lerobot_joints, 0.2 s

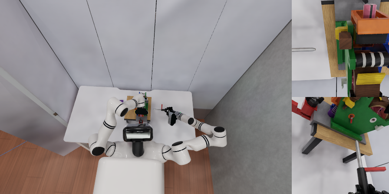R joints 32 48 26 103 -44 1 -115, 402 -199 192, 55 51 -66, 78 -2 63, 17. L joints -138 -86 33 -78 50 -28 105, 461 13 273, 53 -1 -85, 2 100 0, 40. Camera -178 -48 1465, 48 2 -88, 6 -100 0
{"right_j1.pos": 31.9, "right_j2.pos": 48.4, "right_j3.pos": 26.4, "right_j4.pos": 103.0, "right_j5.pos": -44.0, "right_j6.pos": 0.7, "right_j7.pos": -115.0, "right_grip.pos": 30, "left_j1.pos": -138.3, "left_j2.pos": -85.6, "left_j3.pos": 32.6, "left_j4.pos": -78.4, "left_j5.pos": 49.8, "left_j6.pos": -28.3, "left_j7.pos": 105.2, "left_grip.pos": 73}

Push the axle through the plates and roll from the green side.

{"right_j1.pos": 51.4, "right_j2.pos": 47.8, "right_j3.pos": 13.0, "right_j4.pos": 103.1, "right_j5.pos": -37.6, "right_j6.pos": -6.9, "right_j7.pos": -110.3, "right_grip.pos": 0, "left_j1.pos": -138.3, "left_j2.pos": -85.6, "left_j3.pos": 32.6, "left_j4.pos": -78.4, "left_j5.pos": 49.8, "left_j6.pos": -28.3, "left_j7.pos": 105.2, "left_grip.pos": 0}
